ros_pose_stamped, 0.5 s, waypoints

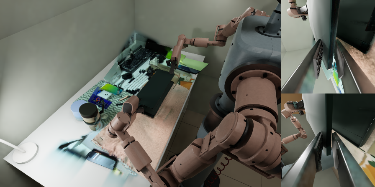R 373 -287 93, -10 91 -39, -1 -39 -92, 15. L 453 57 93, 10 -93 -36, 0 36 -93, 18. Camera 137 677 822, 32 -65 -69, -90 -44 0
right_pose: {position: {x: 0.3729, y: -0.2868, z: 0.0928}, orientation: {x: -0.834, y: -0.023, z: 0.043, w: 0.550}}
right_gripper: {position: 0.0147}
left_pose: {position: {x: 0.4533, y: 0.0572, z: 0.0934}, orientation: {x: -0.029, y: 0.823, z: -0.566, w: 0.039}}
left_gripper: {position: 0.0181}

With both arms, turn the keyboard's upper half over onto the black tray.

right_pose: {position: {x: 0.3727, y: -0.2873, z: 0.0841}, orientation: {x: -0.852, y: -0.026, z: 0.037, w: 0.522}}
right_gripper: {position: 0.0125}
left_pose: {position: {x: 0.4528, y: 0.0567, z: 0.0822}, orientation: {x: -0.026, y: 0.838, z: -0.544, w: 0.042}}
left_gripper: {position: 0.0153}
